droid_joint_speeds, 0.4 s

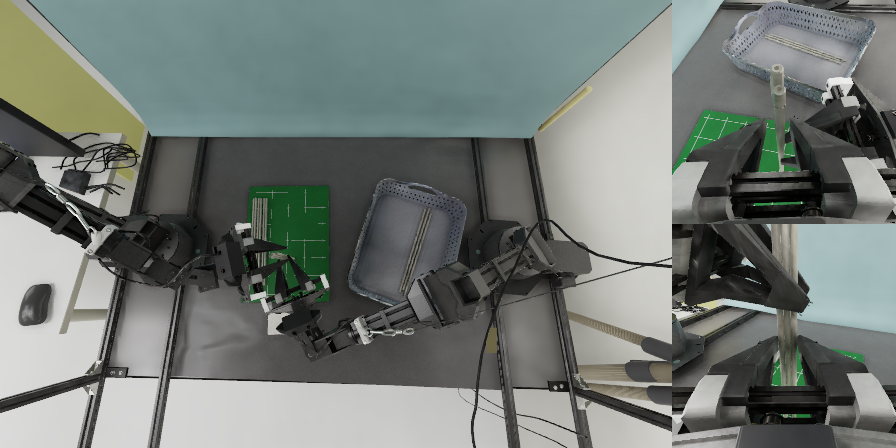R joints 28 61 -32 -95 95 115, -46 117 147, 92 39 11, 39 -92 3, 18. L joints -30 -22 51 81 44 -98, -38 113 195, 31 -83 -46, -95 -28 -12, 21. Camera -141 -5 809, 27 1 -96, 2 -100 0

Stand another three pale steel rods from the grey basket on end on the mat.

[0.00, 0.00, 0.01, -0.01, 0.00, -0.01, 0.82, 0.00, 0.01, 0.00, 0.00, 0.00, 0.00, 0.70]
